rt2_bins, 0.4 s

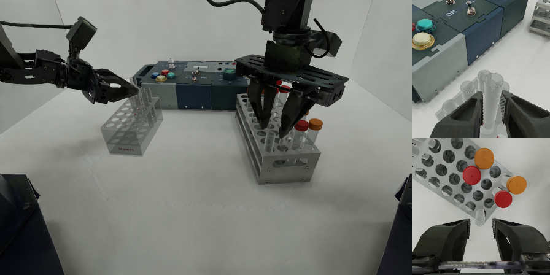R 171 -96 120, -1 -1 -100, -77 -64 2, 29. L 343 189 113, 53 -72 -44, -81 -59 -1, 14. Camera -117 8 313, 80 2 -60, 1 -100 -2

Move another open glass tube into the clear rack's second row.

0 128 128 120 128 127 127 241 128 128 112 127 127 127 155
